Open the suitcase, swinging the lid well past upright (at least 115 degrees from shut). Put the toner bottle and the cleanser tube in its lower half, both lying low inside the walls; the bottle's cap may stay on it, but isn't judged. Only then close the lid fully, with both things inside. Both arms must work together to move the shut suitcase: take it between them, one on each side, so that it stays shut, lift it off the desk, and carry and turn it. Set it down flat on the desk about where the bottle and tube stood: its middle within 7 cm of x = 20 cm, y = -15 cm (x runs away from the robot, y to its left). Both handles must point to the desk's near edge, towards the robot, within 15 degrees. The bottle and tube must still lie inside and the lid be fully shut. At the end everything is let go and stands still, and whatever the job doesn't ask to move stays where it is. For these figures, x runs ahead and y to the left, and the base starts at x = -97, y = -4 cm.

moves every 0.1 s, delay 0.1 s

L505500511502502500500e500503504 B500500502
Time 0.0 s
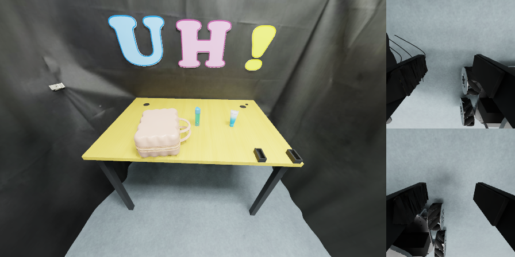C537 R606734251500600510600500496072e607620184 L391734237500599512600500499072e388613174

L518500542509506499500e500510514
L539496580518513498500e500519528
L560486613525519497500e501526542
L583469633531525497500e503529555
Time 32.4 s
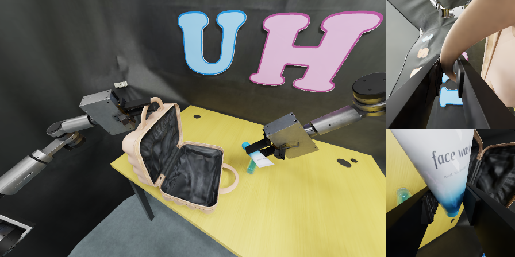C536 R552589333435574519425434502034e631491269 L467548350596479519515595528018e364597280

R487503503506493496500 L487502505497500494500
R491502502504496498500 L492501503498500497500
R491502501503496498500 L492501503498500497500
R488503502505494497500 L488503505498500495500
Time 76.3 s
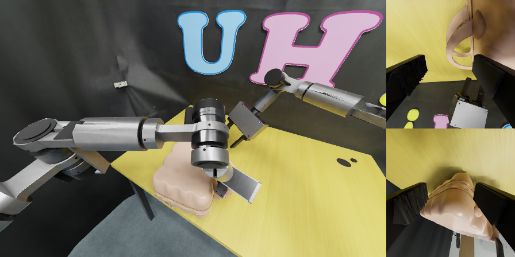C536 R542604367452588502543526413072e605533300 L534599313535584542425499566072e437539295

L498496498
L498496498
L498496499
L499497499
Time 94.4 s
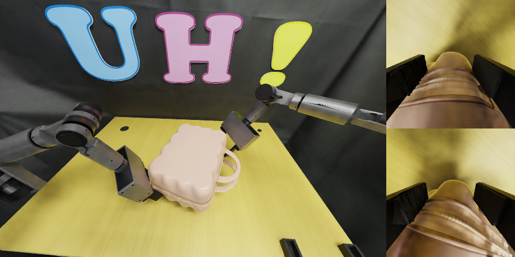C536 R533613359453588502544525414072e606534298 L467612311530593519448499585072e378565297

R498498499 B505508479
R498498499 B505508479
R498499499 B505508479
R498499499 B505507480
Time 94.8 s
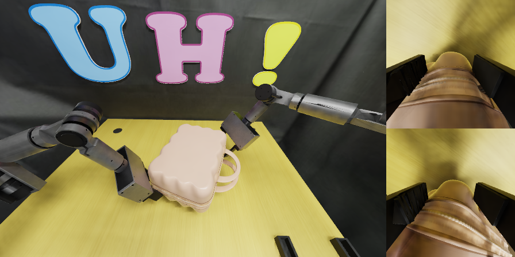C535 R532610365453588501544525414072e606531305 L467609317530593519447499585072e378562302

R498498499 B505507480
R499498499 B505507479
R499499498 B505507479
R498499499 B506507479
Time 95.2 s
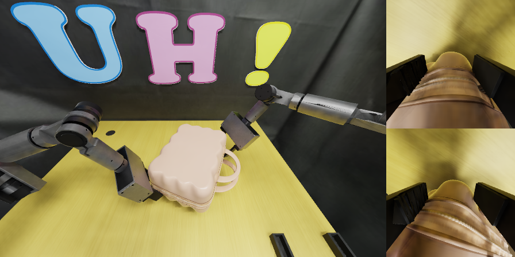C537 R535614359453588502544525414072e607536298 L469614311530593519448499585072e379566297

R498498499 B506507479
R498498499 B506507479
R498499499 B505508480
R498499499 B505508479
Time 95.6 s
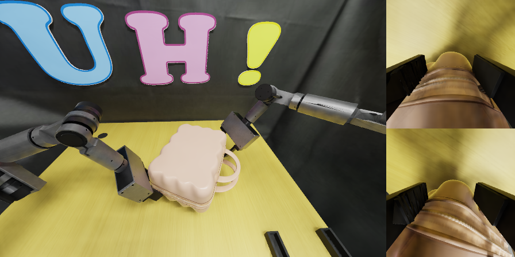C537 R533612360453588503542525413072e605533298 L467611314531593519450499586072e377564301

R499498499 B505508479
R499498499 B505507479
R498499499 B505507480
R498499499 B505507479
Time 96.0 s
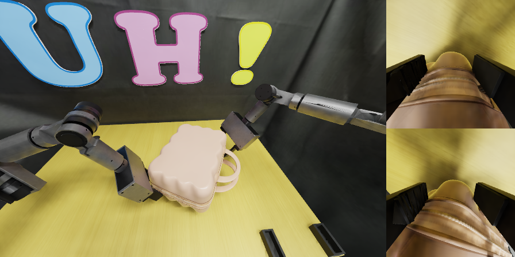C537 R534612360453588502543525413072e606534299 L468612312530593519448499586072e378564298

R499498499 B505507479
R499498498 B505507479
R498499498 B505507479
R498499499 B505507479
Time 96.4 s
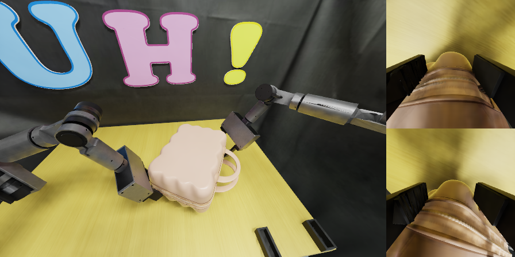C537 R535611361453588503542525413072e607533299 L469610314530593519449499586072e379563301

R498498499 B505508480
R498498499 B505508480
R499499499 B505508480
R498499499 B505507479
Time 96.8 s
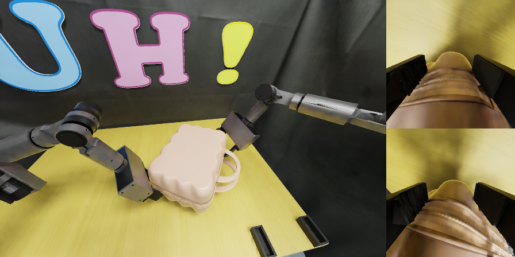C536 R535611361453588502544525414072e608533301 L470610314530593519448499585072e380563300

R498498499 B505507479
R499498499 B505507479
R498499499 B505507479
R498499499 B505507479
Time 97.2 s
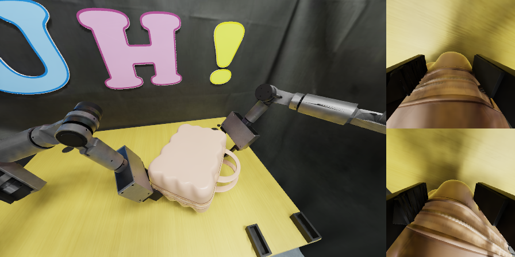C537 R532612361453588502543525413072e604534300 L465612314530593519449499586072e375565301

R499499499 B503506485
R498498499 B502504491
R498498499
R498499499
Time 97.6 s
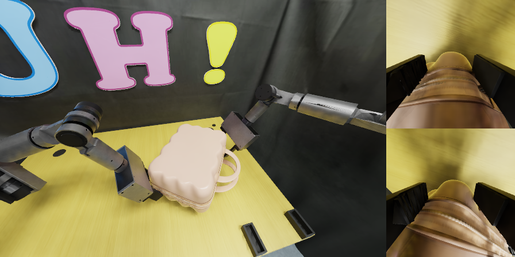C536 R535613360453588502544525414072e608535299 L469613312530593519448499585072e379565298

R498499498
R498498498
R499498499
R499499499
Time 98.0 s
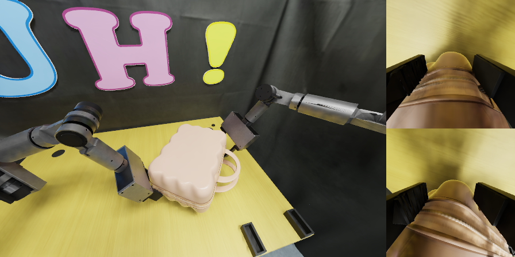C536 R535613360453588502544525414072e608534299 L469613312530593519448499585072e379565298

R498499495500501500500 L496499505500503499500
R498498492500505500500 L492499508500506499500
R499498491500506500500 L490499509500506500500
R499498490500505500500 L490499509500506500500
R498498490501506501500 L490498510500506499500
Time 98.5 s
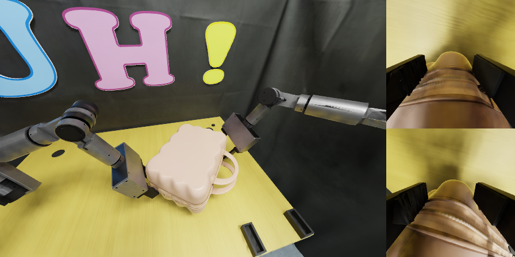C536 R535613357454589505537524410072e612532298 L465613315532593516456500590072e375566296

R498498491501506501500 L490498509500506499500
R498498490500506500500 L491499509500506500500
R497498490500506500500 L491499511500506500500
R498498491500505500500 L492498510500506499500
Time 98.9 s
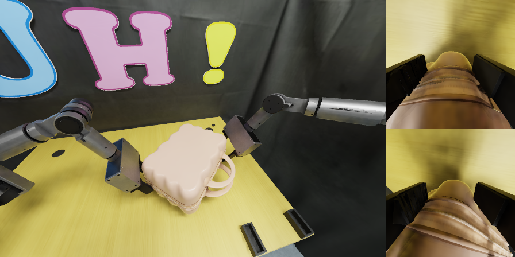C536 R534613354455588510527525407072e617528297 L461613319533594512466500594072e371566295

R498498490500506500500 L492498510500506499500
R496498489501506500500 L491498510500506500500
R497498490501505500500 L492498510500505500500
R497498490500506500500 L493498510500505499500
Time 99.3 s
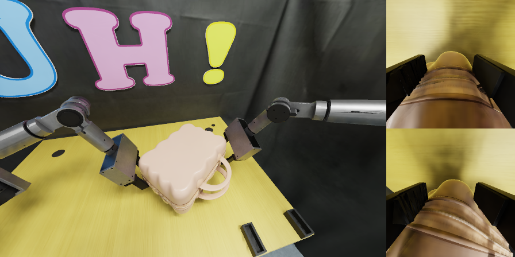C536 R534613350456588515517525405072e618524295 L457613323534594509476500597072e368566294

R496498489500506500500 L492499511500506499500
R496498490501505500500 L493499510500505500500
R495498490501505500500 L494498510500505500500
R495498489501506500500 L493498511500507499500
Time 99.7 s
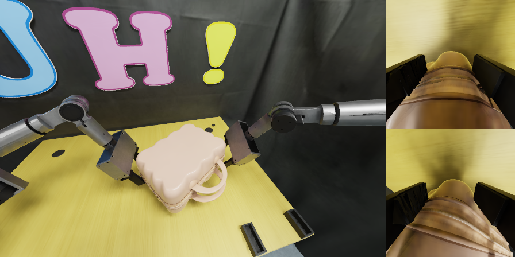C536 R532613346458589520507525403072e618519293 L454613327535594506485500599072e367566293

R495498491501505500500 L494498510500506499500
R495499490501505500500 L495499510500505500500
R494500489500507500500 L494499511500506500500
R495499490500505500500 L495499509500506499500
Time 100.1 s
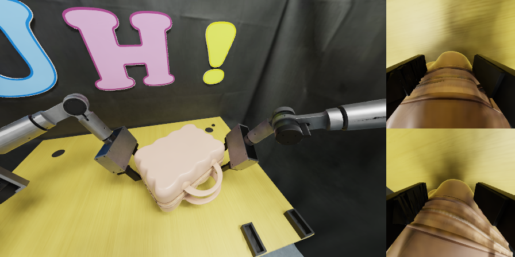C536 R531614342460588524497525403072e615514291 L450613331535594502496500600072e368566293

R494500490501505500500 L496500510499505499500
R493501489501506500500 L495501511499506500500
R494501491501505500500 L496501509500505500500
R493501491501505500500 L497501510500506499500
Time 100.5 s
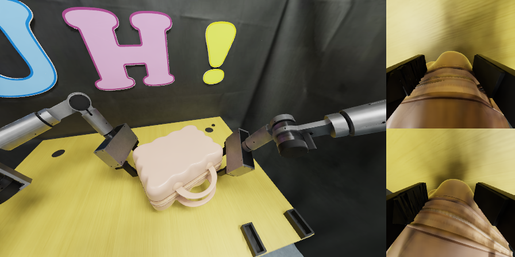C536 R529614338463588528487525404072e610508289 L447614335535593498506500600072e369565294

R492502489501506500500 L496502511500507499500
R493501490501505499500 L497501509500505500500
R493502491501505499500 L498501509500505500500
R491502490501506500500 L497502511500507499500
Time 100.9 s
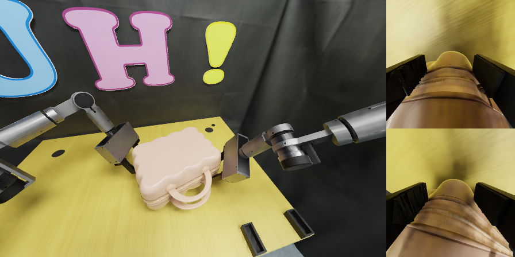C536 R526616334466588532477525406073e603505288 L445616340535593494516500599072e372565295

R492502490500505500500 L497502509499506499500
R492502491500505500500 L498502509499505500500
R491503491501506500500 L498503510500506500500
R491504490501505500500 L499503510500506500500
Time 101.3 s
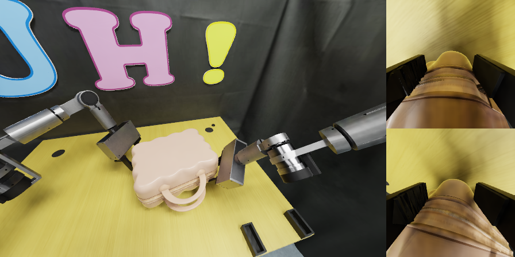C536 R523617330470588536468526409073e597503287 L443617344535593490525501597072e376564297

R490504490500505500500 L499503509500506500500
R490504490500506500500 L499503510500506499500
R490503490501506500500 L499503509500506499500
R493507494 L501506505500503500500
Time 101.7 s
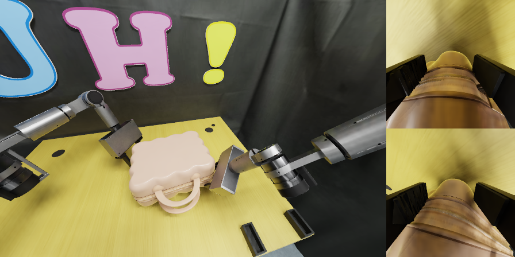C536 R520619326473588539459526413073e592504287 L442620348534593487535500594072e380563299

R497511498 L502510501
R499512500 L502511500
R498510500 L502510500
R498508500 L502508500
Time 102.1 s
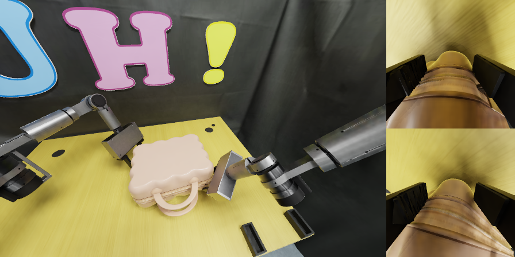C536 R519624325474588540456526414073e589507288 L441624349533593487537500593072e382564299

R500506499 L501506500
R501505499 L499505500
R505503497 L495503502
R509502496 L491503504
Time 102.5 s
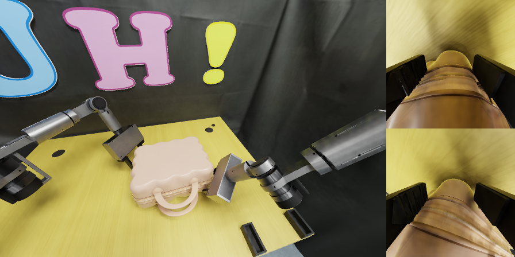C536 R519627325474588540457526414073e589509290 L441626349534593487537500593072e381566299

R512500495 L489500505
R513498495 L488497505
R513496495 L488497505
R508497498 L493498504
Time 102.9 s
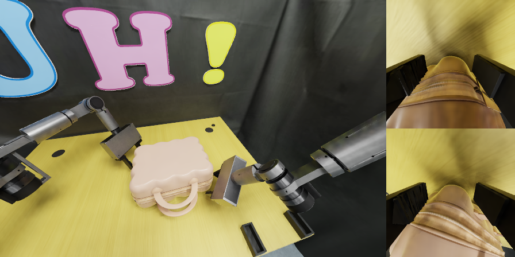C536 R523626323472588540458526413073e593509290 L438626351535593487537500593072e381565298

R505493499 L496493502
R504488498 L496488502
R504486499 L496486502
R505486499 L496486502
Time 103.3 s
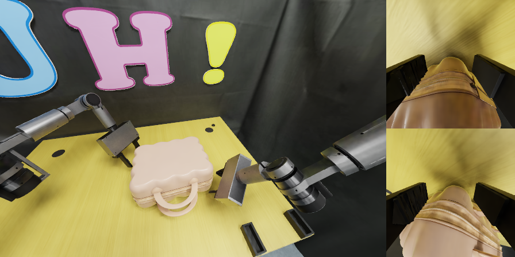C536 R525623322473587540458527413073e595506288 L436623352535593487537500593072e381563299

R505486499 L496486503
R503490500 L498491502
R501490500 L499490501
R501487499 L499487501
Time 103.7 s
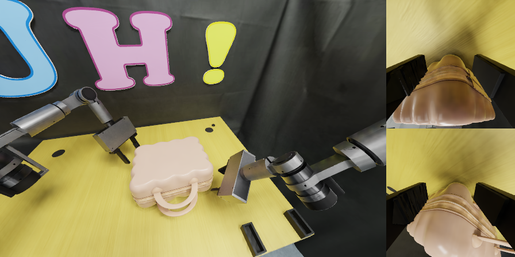C536 R527618322473587540458527413073e598501285 L434618353535593487537500593072e381561299

R502485500 L499485502
R502485500 L499486501
R501485500e501486488 L499486501
R501485500e500486487 L499485501
